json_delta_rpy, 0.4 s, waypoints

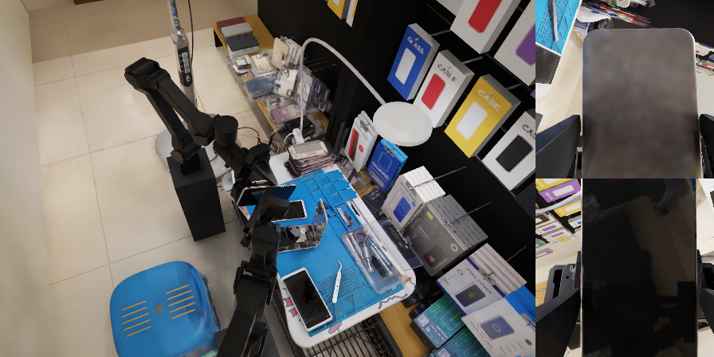R 142 -38 224, 35 93 -11, -36 2 -93, 71. L 164 -11 212, 37 -91 -17, 34 -3 94, 72. Camera -18 -472 975, 21 54 -82, 94 -35 1

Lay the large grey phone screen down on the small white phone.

{"right": {"position": {"x": -0.8, "y": -1.6, "z": -0.1}, "grip": 1.00}, "left": {"position": {"x": -0.2, "y": -0.1, "z": 0.9}, "rotation": {"roll": 0.0, "pitch": 0.0, "yaw": -0.1}, "grip": 0.70}}
